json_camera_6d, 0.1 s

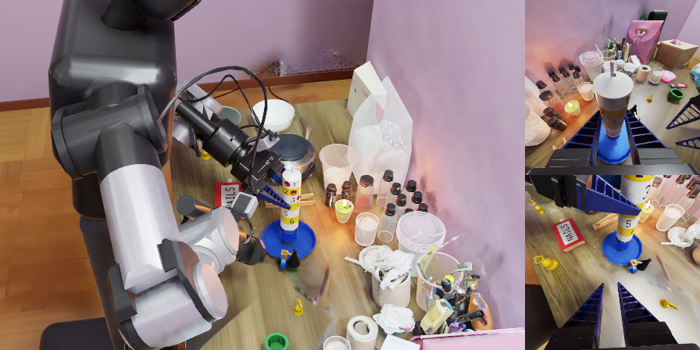R -27 160 1347, 28 13 95, 91 28 -30, 26. L 65 54 1379, 77 62 -13, -55 55 -63, 40. Camera 1110, 0 -74 -67
{"right": {"position": [-0.027, 0.160, 1.347], "rotation": [0.308, -0.950, 0.042, 0.910, 0.282, -0.304], "gripper": 0.026}, "left": {"position": [0.065, 0.054, 1.379], "rotation": [0.317, -0.554, -0.769, -0.552, 0.552, -0.625], "gripper": 0.040}}

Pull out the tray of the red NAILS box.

{"right": {"position": [-0.027, 0.160, 1.347], "rotation": [0.309, -0.950, 0.041, 0.910, 0.282, -0.303], "gripper": 0.027}, "left": {"position": [0.065, 0.058, 1.382], "rotation": [0.319, -0.555, -0.768, -0.551, 0.551, -0.627], "gripper": 0.000}}
